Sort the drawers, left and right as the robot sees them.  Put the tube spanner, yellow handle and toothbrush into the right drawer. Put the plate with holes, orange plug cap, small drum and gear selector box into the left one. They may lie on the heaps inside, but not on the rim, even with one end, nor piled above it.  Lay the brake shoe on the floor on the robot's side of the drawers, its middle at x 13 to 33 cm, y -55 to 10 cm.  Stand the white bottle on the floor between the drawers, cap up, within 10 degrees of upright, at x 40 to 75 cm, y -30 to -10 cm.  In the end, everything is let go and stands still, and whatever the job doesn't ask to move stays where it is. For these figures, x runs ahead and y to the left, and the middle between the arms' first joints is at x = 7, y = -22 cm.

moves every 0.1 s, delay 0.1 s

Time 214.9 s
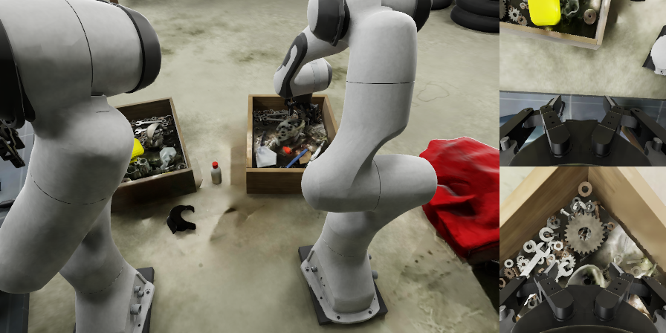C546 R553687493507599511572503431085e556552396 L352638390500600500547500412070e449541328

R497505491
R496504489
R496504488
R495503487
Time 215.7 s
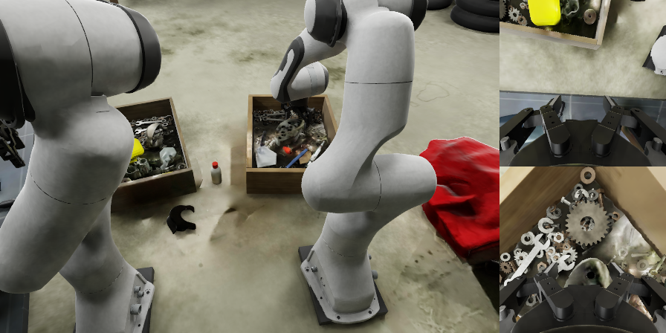C546 R549689490507599511573503431085e555552396 L352638390500600500547500412070e449541328

R500498489
R501497490
R502496491
R502496491
R502496491
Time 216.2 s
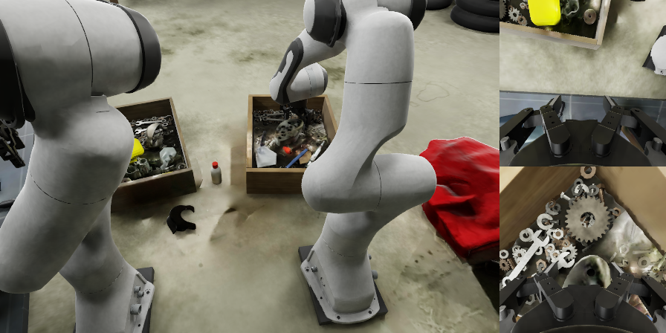C546 R549690490507599511573502431085e554552396 L352638390500600500547500412070e449541328

R501496491
R501495492
R500494495
R500494497
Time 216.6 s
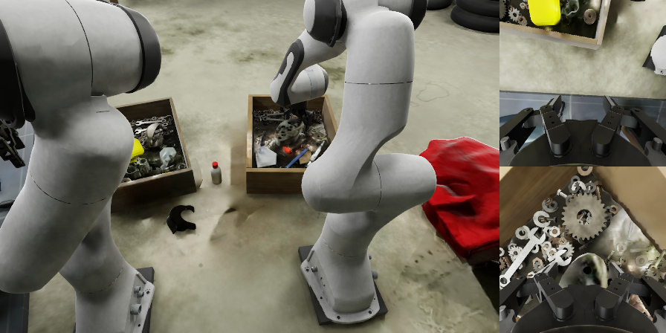C546 R549690488508599511573502431085e554552395 L352638390500600500547500412070e449541328

R500496499
hold
hold
R501503501
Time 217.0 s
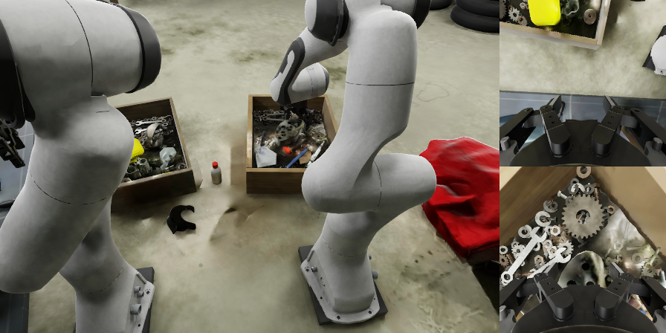C546 R549688487507599512573503431085e554551394 L352638390500600500547500412070e449541328

R500503501
R500503501
R500503501
R500503501
R500503501
R500503501
R500503501
R500503501
R500502502
R500502502
R500501503
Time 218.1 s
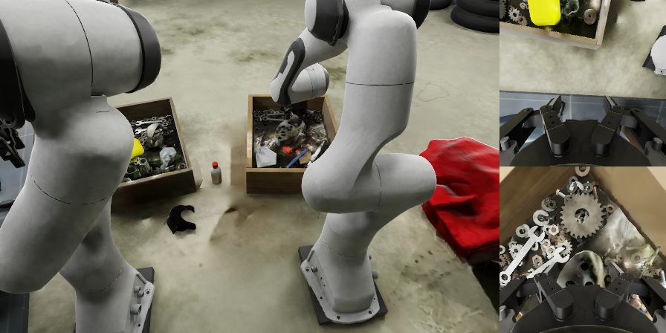C546 R549689487508599511573502431085e554551394 L352638390500600500547500412070e449541328

R500500503
R500499503
R500499503
R500499503500500500460
R500500502500500500460
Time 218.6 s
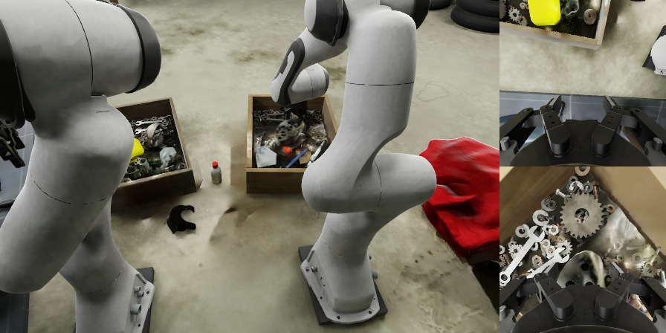C546 R549689487508599511573502431083e554551394 L352638390500600500547500412070e449541328

R500500502500500500460
R500501500499500500460
R500501500499500500460
R500501500500500500460
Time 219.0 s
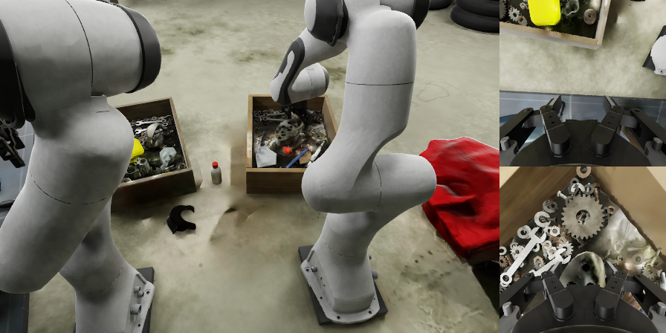C546 R549689488508599511573502431071e554551395 L352638390500600500547500412070e449541328

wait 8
R500495500
R500489500
R500482499
R500476499
R496460497500496501490
R493445495500492501490
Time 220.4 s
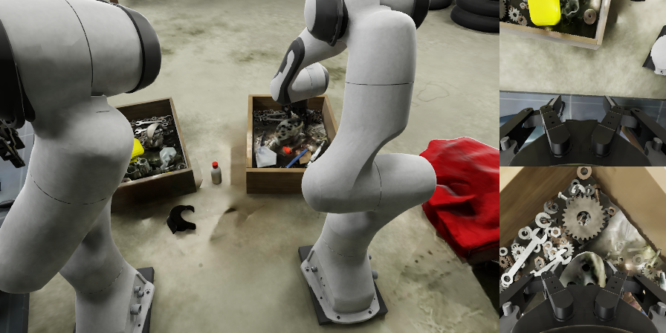C546 R549687488508599511573502432071e554550393 L352638390500600500547500412070e449541328

R476436488499486501490
R461432481499483501490
R452445476499483502490
R449460472500485502490
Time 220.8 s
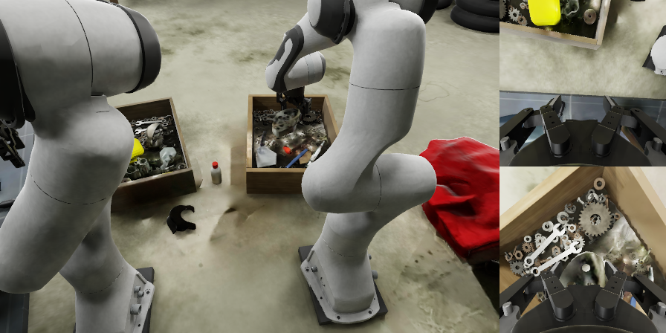C546 R540673489507599512582501442071e553546387 L352638390500600500547500412070e449541328

R452475470499487502490
R455485469499488502490
R456488470498489501490
R457487472499489501490
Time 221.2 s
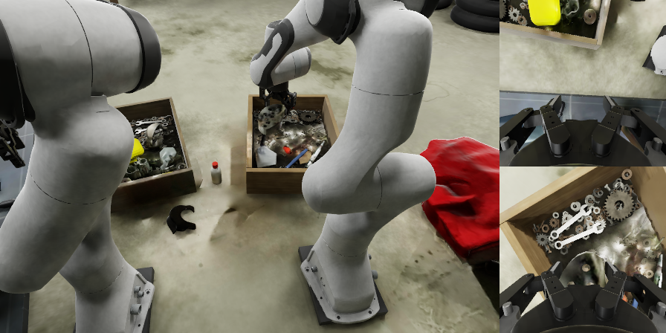C546 R525670484505599513588502453071e551543383 L352638390500600500547500412070e449541328

R457485473499489501490
R457484473499489501490
R459484474499489500490
R459484474500489500490
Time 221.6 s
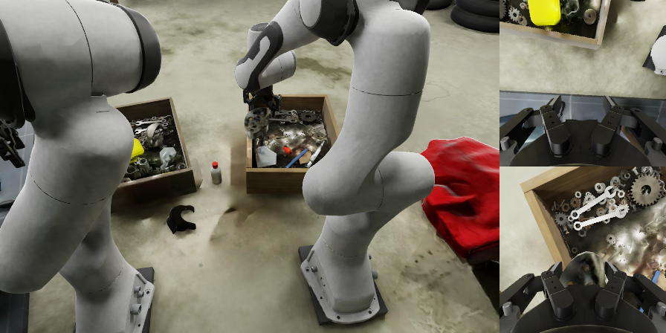C546 R510670479502599513592503462071e548543382 L352638390500600500547500412070e449541328

R459483475500489500490
R459483477500490500490
R459483478500490499490
R459482480500490499490
